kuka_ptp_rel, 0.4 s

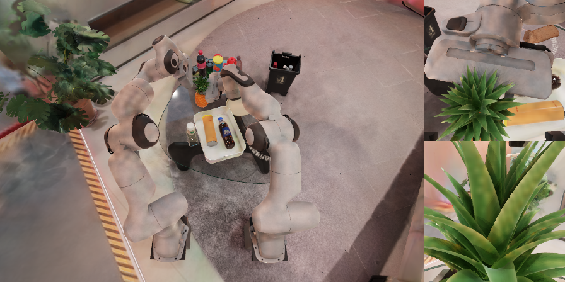R joints 5 49 16 -74 73 126 -70, 738 95 256, 12 93 -34, 99 -13 0, 43. L joints 32 40 -48 -77 -1 112 124, 718 136 358, 3 -50 -86, -100 -6 0, 77. Camera -172 32 1251, 49 0 -87, 1 -100 0

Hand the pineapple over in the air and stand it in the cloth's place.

R: PTP_REL {A1 -0.01, A2 -0.03, A3 -0.06, A4 -0.06, A5 0.03, A6 0.01, A7 -0.13}
R: GRIP(35.5)
L: PTP_REL {A1 -1.22, A2 0.92, A3 0.84, A4 -1.52, A5 0.17, A6 2.75, A7 -0.05}
L: GRIP(78.0)
